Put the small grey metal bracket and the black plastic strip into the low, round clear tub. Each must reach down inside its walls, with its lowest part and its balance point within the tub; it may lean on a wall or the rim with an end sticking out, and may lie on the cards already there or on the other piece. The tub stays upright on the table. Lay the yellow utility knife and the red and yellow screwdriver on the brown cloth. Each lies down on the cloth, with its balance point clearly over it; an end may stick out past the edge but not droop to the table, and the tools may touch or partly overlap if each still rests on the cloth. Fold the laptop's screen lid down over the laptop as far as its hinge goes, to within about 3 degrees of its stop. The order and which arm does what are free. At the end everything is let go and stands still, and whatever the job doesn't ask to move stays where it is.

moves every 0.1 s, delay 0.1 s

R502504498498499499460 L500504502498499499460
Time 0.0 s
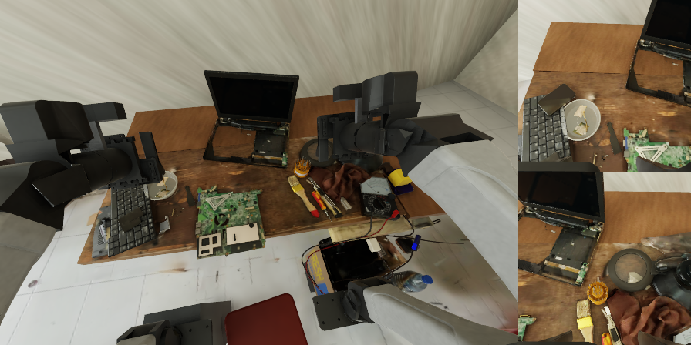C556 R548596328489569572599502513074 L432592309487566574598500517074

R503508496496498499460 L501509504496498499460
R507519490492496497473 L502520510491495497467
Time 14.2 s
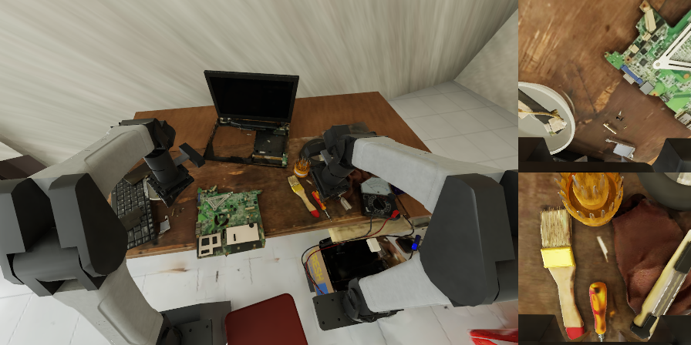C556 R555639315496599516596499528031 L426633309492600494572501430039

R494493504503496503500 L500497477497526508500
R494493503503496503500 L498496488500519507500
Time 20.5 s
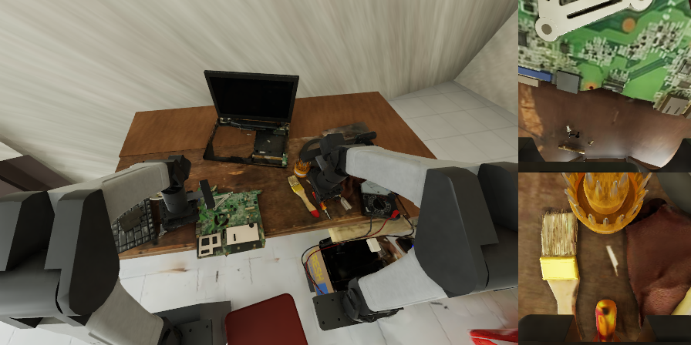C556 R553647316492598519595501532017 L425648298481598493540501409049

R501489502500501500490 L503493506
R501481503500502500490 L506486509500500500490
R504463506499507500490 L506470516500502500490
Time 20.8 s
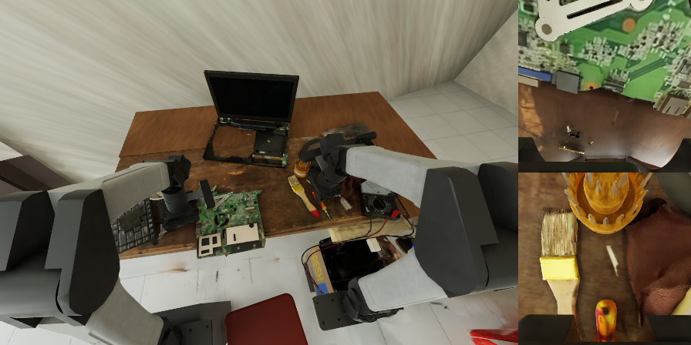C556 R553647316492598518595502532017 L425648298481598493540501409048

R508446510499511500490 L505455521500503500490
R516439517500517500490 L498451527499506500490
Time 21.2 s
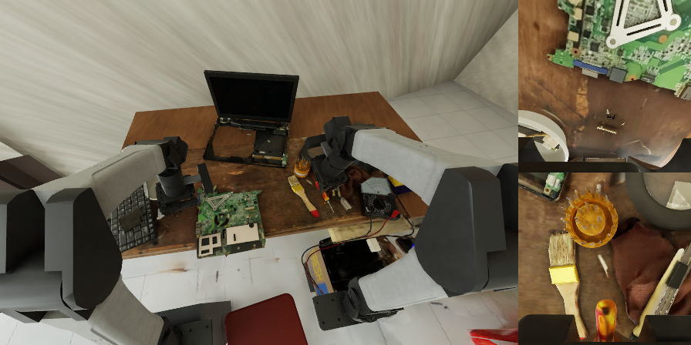C556 R554634321493598520597503523017 L424636309480598500538507408048

R537477510493520498490 L482485525492508500490
R537493510491518499490 L480493523492507500490
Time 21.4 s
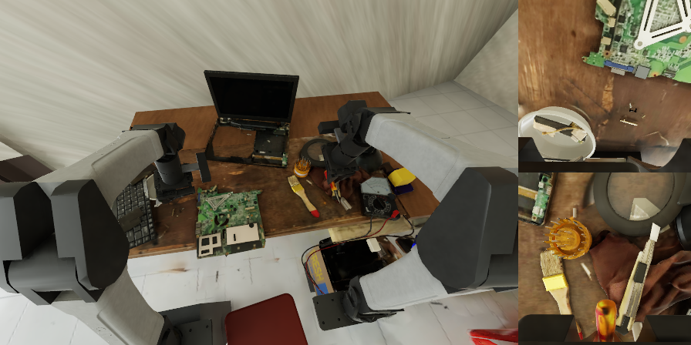C556 R559627325495597522599503511017 L422633317480598501534508406048

R526499504492512499490 L487494512493506500490
R525503507495510499490 L490497516495506500490
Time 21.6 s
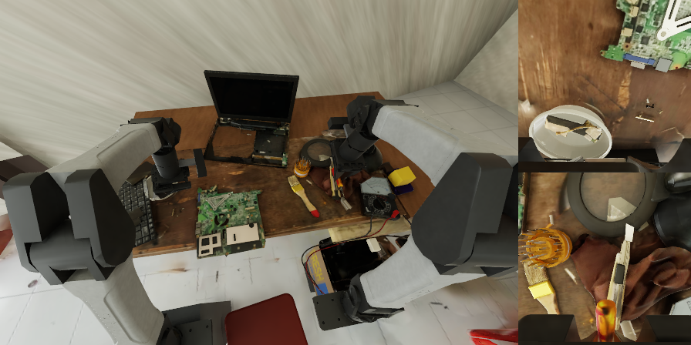C556 R564627327496598518600503502017 L418633322480598499532506405048

R525505511497508498490 L491500517495506500490
R527507516498508498490 L489504522496505500490
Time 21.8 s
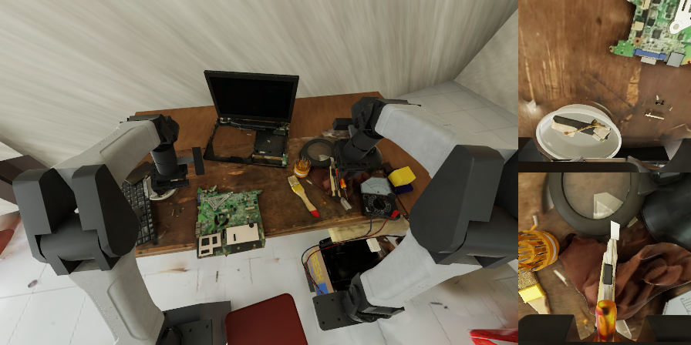C556 R567628327497599515600503497017 L417634324480598498529504404048

R523505514499507498490 L491503514497503500490
R518506512500505498490 L495504506497502500490
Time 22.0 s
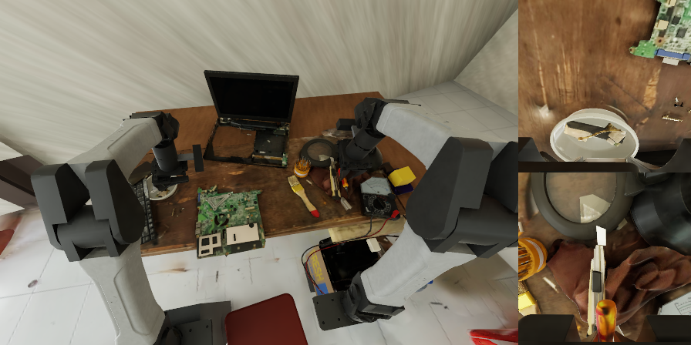C556 R571631329497599513600503493017 L415636329480598499527504404048

R513506512502503498490 L498503503497502500490
R512508513503502498490 L499505504
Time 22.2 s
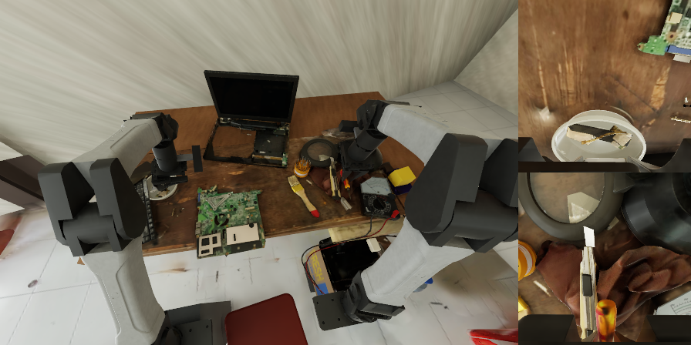C556 R572633329498599511600503491017 L414638330480598497526503404048

R512508514503502498490 L499505504
R512509513503502498490 L499504504
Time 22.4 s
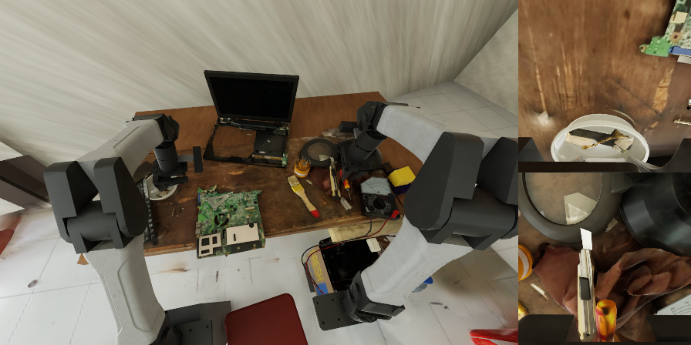C556 R573634329498599512600503491017 L413640330480598496525501403048

R511510511502501498490 L499502505
R509509510502501498490 L499501506
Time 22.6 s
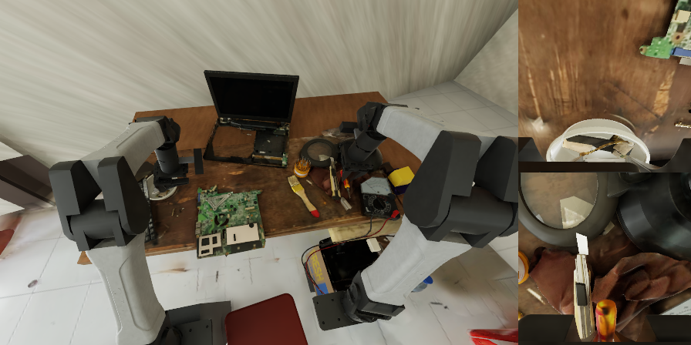C556 R574635330498599512599503490017 L413641330480598494525500403048

R509509508 L499501507
R508510506 L499503507
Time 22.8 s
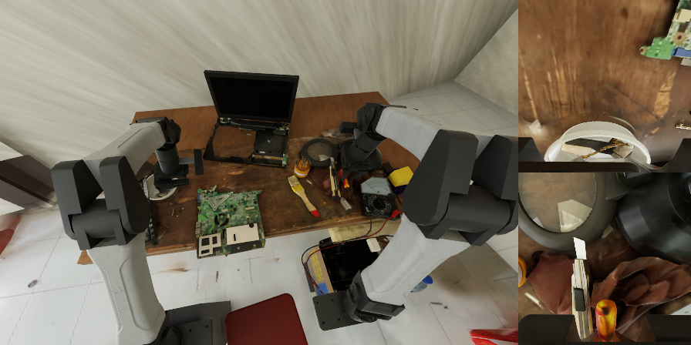C556 R574636331498599513599503490017 L413642330480598494525499403048

R508509504 L499502506
R507507503 L499500505
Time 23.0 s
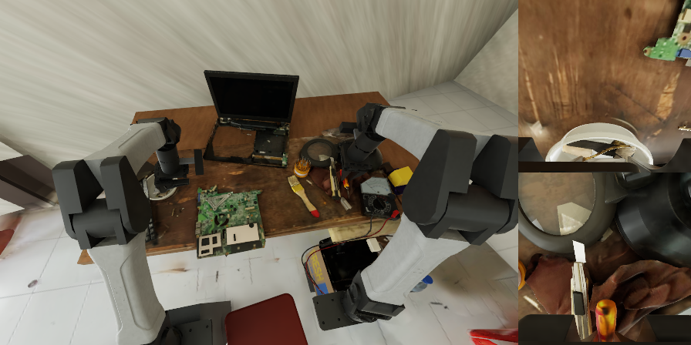C556 R574637332498599514599503490017 L413643331480598495525500403048

R508505503 L500499504
R507504503 L500500502
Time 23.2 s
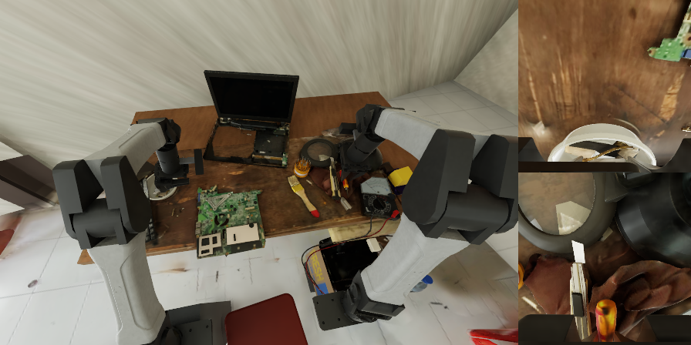C556 R574637332498599513599503490017 L413643331480598495525500403048

R507504503 L500499502
R507504503 L500499502
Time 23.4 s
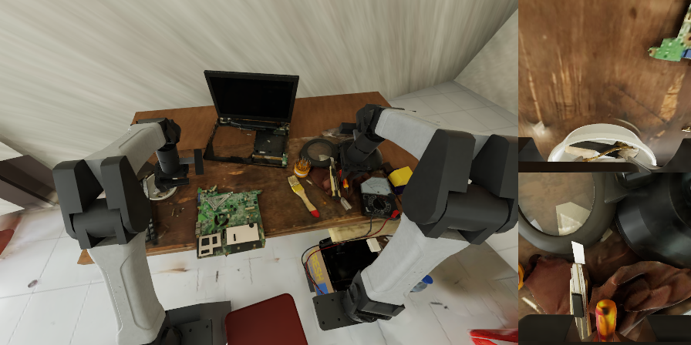C556 R574637332498599514599503490017 L413643331480598495525500403048

R507504502 L500499502
R505502502 L500499502
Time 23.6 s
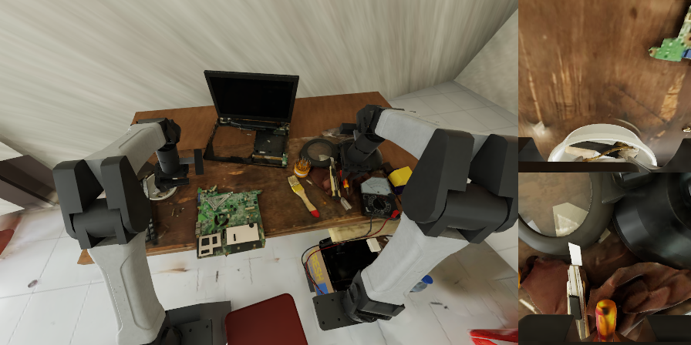C556 R575638332499599513599503489017 L413643331480598495525500403048

R503500502 L500498502
R501499502 L500497502
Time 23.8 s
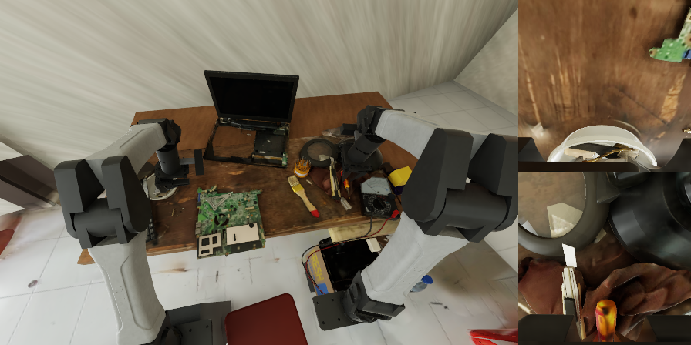C556 R576639332499599513599502488017 L413644331480598495525500403048

L500497502
L500497502
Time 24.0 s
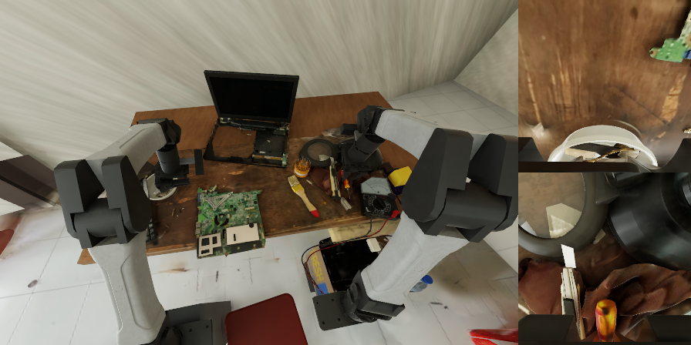C556 R576639332500599513599502488017 L413643331480598495525500403048

L501498501
hold
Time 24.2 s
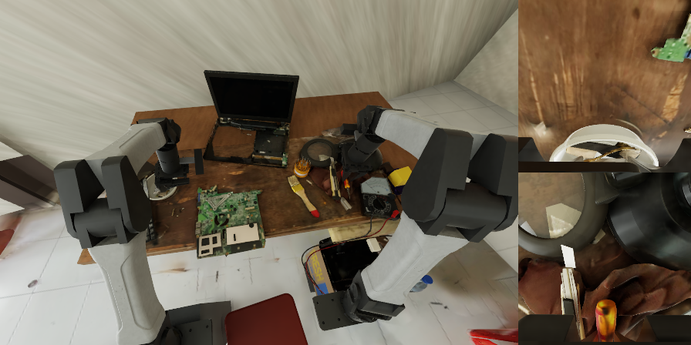C556 R576639332500599513599502488017 L413643332480598496525501403048

hold
hold
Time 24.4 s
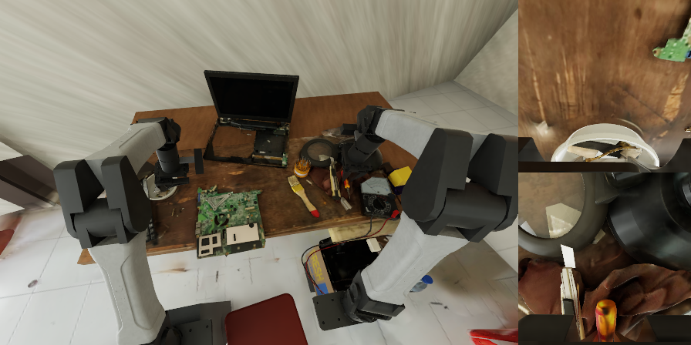C556 R576639332500599513599502488017 L413643332480598496525501403048

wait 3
R500499501501500500516 L500500499500501500514
R500499501501500500516 L500500499500501500511
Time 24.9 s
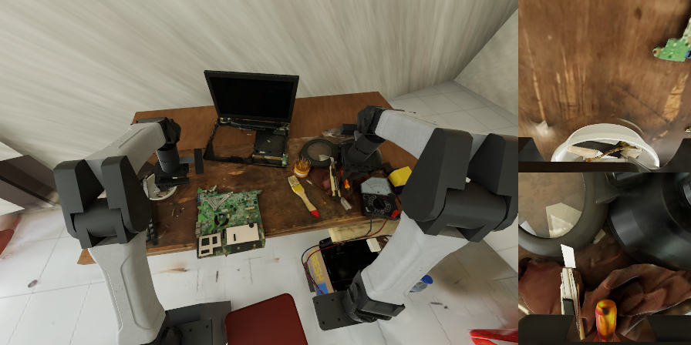C556 R576639332500599513599502489017 L413643332480598496525501403048

R500498501500500500515 L501500499500501500511
R500497501
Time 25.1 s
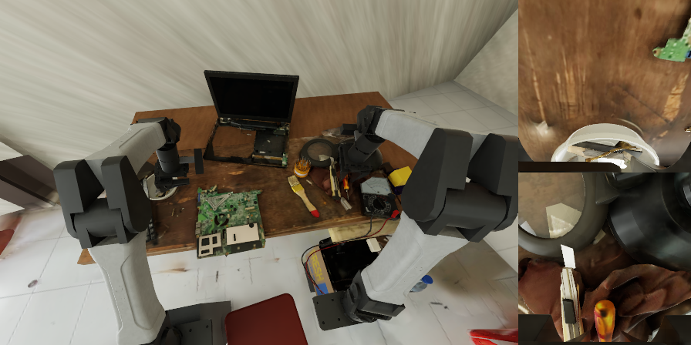C556 R576639332500599513599502489033 L413643332480598496525501403059

R499488501501499500500 L501499499
R498480500 L501498499
